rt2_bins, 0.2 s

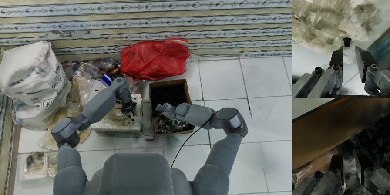R 462 -95 42, 20 46 -87, 92 -39 0, 18. L 418 60 137, -29 -16 -94, 47 -88 0, 18. Camera 49 -18 1552, 33 0 -94, 0 -100 0

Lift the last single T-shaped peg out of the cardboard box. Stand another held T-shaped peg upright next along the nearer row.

0 128 128 128 128 128 128 210 128 128 128 127 129 129 209
